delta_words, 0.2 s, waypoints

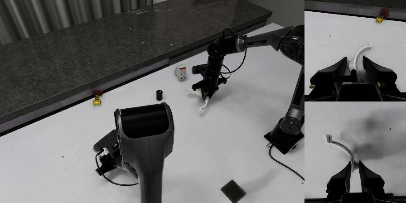R 235 666 693, -2 100 -3, 94 3 35, 17. L -160 688 421, -59 62 53, 67 1 74, 43. Camera 711, 0 71 71, 100 0 0

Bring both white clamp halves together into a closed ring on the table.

R right 0 close 17 L left 3 down 3 near 7 tipaway 0 open 1
